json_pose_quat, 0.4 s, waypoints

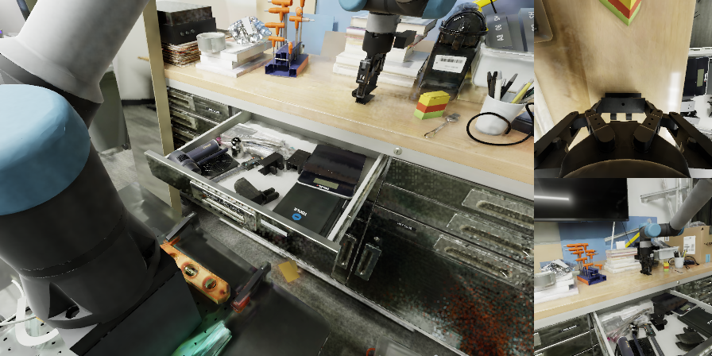R 770 -52 35, 0 0 -100, -100 -1 0, 77. Camera -11 -295 339, 60 48 -64, 62 -79 -1
{"arm": {"position": [0.770, -0.052, 0.035], "rotation": [0.001, 0.709, -0.705, 0.000], "gripper": 0.077}}

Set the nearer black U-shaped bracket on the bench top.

{"arm": {"position": [0.769, -0.054, 0.033], "rotation": [0.001, 0.707, -0.708, -0.001], "gripper": 0.085}}
